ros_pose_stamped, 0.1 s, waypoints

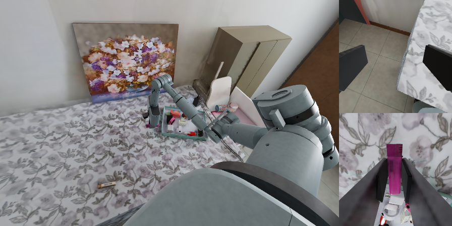R 505 -485 83, -1 1 -100, 83 -55 -1, 20. L 525 400 109, 69 0 -73, 0 -100 0, 88. Base. Head -48 52. Camera 106 -43 862, 37 -56 -74, -72 -67 15
right_pose: {position: {x: 0.5052, y: -0.4848, z: 0.0831}, orientation: {x: -0.881, y: -0.472, z: 0.001, w: 0.004}}
right_gripper: {position: 0.0196}
left_pose: {position: {x: 0.5253, y: 0.4000, z: 0.1086}, orientation: {x: -0.929, y: 0.001, z: -0.369, w: 0.002}}
left_gripper: {position: 0.0880}
base: {forward: 0.0000, left: 0.0000, turn_left: 0.000}
head: {pan: -0.837, tilt: 0.906}

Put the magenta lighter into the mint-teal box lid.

right_pose: {position: {x: 0.4963, y: -0.5032, z: 0.0893}, orientation: {x: -0.872, y: -0.489, z: 0.002, w: 0.002}}
right_gripper: {position: 0.0143}
left_pose: {position: {x: 0.5260, y: 0.3993, z: 0.1090}, orientation: {x: -0.929, y: 0.005, z: -0.369, w: 0.001}}
left_gripper: {position: 0.0876}
head: {pan: -0.836, tilt: 0.906}
